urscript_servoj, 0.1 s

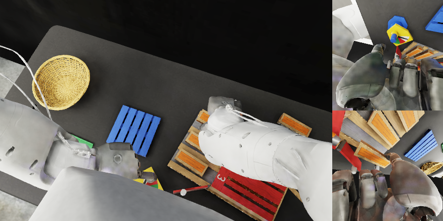R joints 114 -2 -64 85 -33 -24 -30, 487 -39 83, -3 8 -100, -98 21 5, 35, tips -45 -75 195, -44 -121 195, -21 -78 98, -2 -81 93, 17 -87 81. L joints 120 -35 -75 123 -103 -36 -18, 244 86 118, -14 -25 -96, 77 -63 6, 52, tips -50 69 198, -48 130 197, -19 78 100, 0 81 94, 19 84 83. Camera 197 -11 842, 34 12 -93, 34 -94 0
servoj([1.9900, -0.0342, -1.1217, 1.4808, -0.5841, -0.4121, -0.5254]) # right
rq_move(162) # right
set_thumb([-0.045, -0.075, 0.195]) # right
set_index([-0.044, -0.121, 0.195]) # right
set_middle([-0.021, -0.078, 0.098]) # right
set_ring([-0.002, -0.081, 0.093]) # right
set_little([0.017, -0.087, 0.081]) # right
servoj([2.0877, -0.6059, -1.3093, 2.1415, -1.7897, -0.6362, -0.3121]) # left
rq_move(116) # left
set_thumb([-0.050, 0.069, 0.198]) # left
set_index([-0.048, 0.130, 0.197]) # left
set_middle([-0.019, 0.078, 0.100]) # left
set_ring([0.000, 0.081, 0.094]) # left
set_little([0.019, 0.084, 0.083]) # left

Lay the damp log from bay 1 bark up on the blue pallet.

servoj([2.0360, -0.1365, -1.0887, 1.5824, -0.5817, -0.4951, -0.4563]) # right
rq_move(207) # right
servoj([2.0857, -0.6720, -1.2793, 2.0764, -1.6237, -0.6841, -0.1023]) # left
rq_move(104) # left
set_index([-0.049, 0.131, 0.197]) # left
